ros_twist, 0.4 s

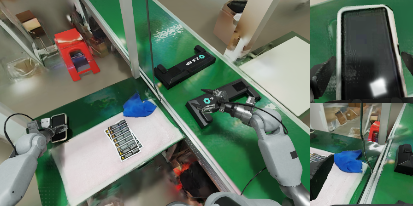R 417 -443 283, 89 38 -26, 39 -92 0, 100. L 767 238 50, 60 -16 -78, -25 -97 0, 88. Camera 132 -33 939, 46 -28 -84, -52 -85 0

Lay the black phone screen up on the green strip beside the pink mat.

right_twist: {linear: {x: -0.015, y: -0.060, z: -0.023}, angular: {x: -0.04, y: 0.06, z: -0.09}}
right_gripper: {position: 0.100}
left_twist: {linear: {x: -0.065, y: 0.032, z: -0.003}, angular: {x: 0.00, y: 0.00, z: 0.06}}
left_gripper: {position: 0.047}
